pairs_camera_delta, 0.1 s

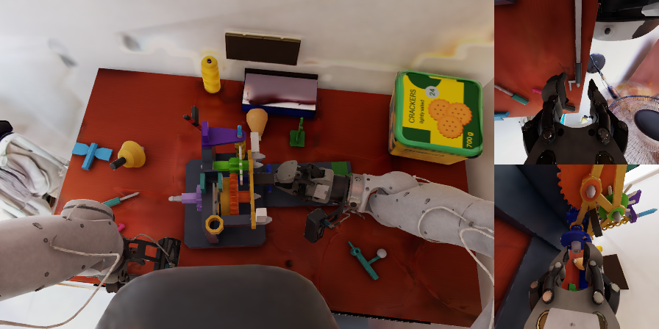R 70 30 813, -97 -16 16, 1 -73 -69, 27. L -246 226 771, 0 47 88, -3 88 -47, 36. Camera 852, 0 -37 -93

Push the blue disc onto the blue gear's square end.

R: position x=+10 y=+2 z=-3 grip=+2 | L: position x=+0 y=+0 z=+0 grip=+1
